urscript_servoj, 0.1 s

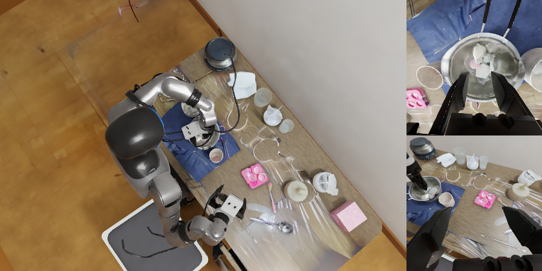R joints 13 -35 -69 -50 13 75 84, 163 -273 205, 75 32 -58, 37 -93 -3, 82. L joints -110 21 -114 20 -6 -42 -53, 223 -16 80, -15 1 -99, 27 96 -3, 36. Camera 81 -214 1182, 12 17 -98, 80 -60 0
servoj([0.2273, -0.6131, -1.2074, -0.8641, 0.2345, 1.3155, 1.4607]) # right
rq_move(0) # right
servoj([-1.9170, 0.3669, -1.9863, 0.3512, -0.1115, -0.7325, -0.9287]) # left
rq_move(143) # left

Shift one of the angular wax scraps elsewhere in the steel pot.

servoj([-1.8564, 0.3711, -2.0140, 0.3950, -0.2730, -0.6732, -0.9922]) # left
rq_move(146) # left
